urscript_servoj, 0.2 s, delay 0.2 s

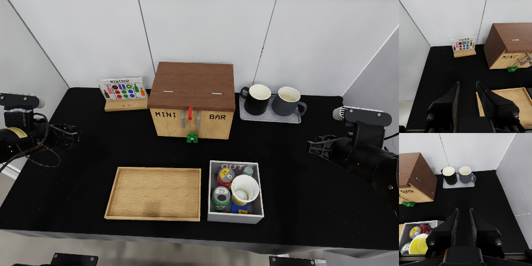R joints -7 56 -52 0 45 1, 282 -341 235, 73 -7 -69, -11 -99 -2, 24. L joints -6 59 -53 -1 42 0, 307 282 231, 71 -7 -70, -8 -100 2, 35. Camera 21 -49 638, 57 1 -82, 2 -100 0
servoj([-0.1139, 0.9847, -0.9012, -0.0081, 0.7787, 0.0164]) # right
rq_move(194) # right
servoj([-0.1002, 1.0215, -0.9301, -0.0248, 0.7294, 0.0009]) # left
rq_move(163) # left

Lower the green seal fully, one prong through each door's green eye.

rq_move(193) # right
servoj([-0.0627, 1.0034, -0.9199, 0.0029, 0.7719, -0.0151]) # left
rq_move(161) # left
